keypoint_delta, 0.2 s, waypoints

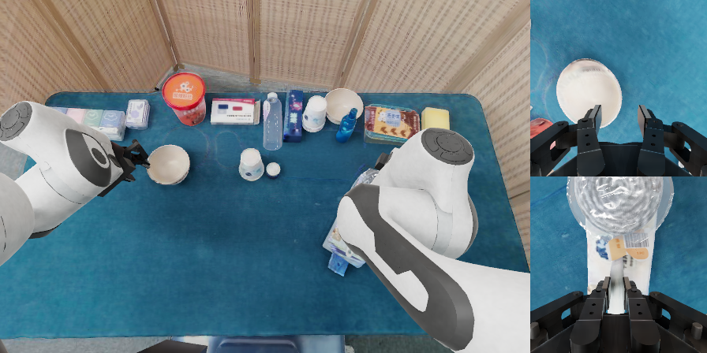R 234 704 163, -5 100 -9, 89 0 -45, 14. L -316 737 299, 19 97 15, -76 24 -61, 42. Camera 854, 1 93 36, 100 -1 0

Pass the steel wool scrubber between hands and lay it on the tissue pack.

R501499497515500496491500508 L500500500500500500500500500
